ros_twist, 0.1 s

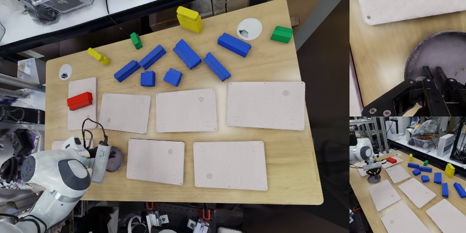R 337 292 18, 0 -3 -100, -99 16 0, 12. Camera 459 -199 700, 9 28 -95, 7 -96 -28

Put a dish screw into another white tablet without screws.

twist: {linear: {x: -0.002, y: 0.000, z: -0.004}, angular: {x: 0.00, y: 0.00, z: 0.00}}
gripper: {position: 0.012}
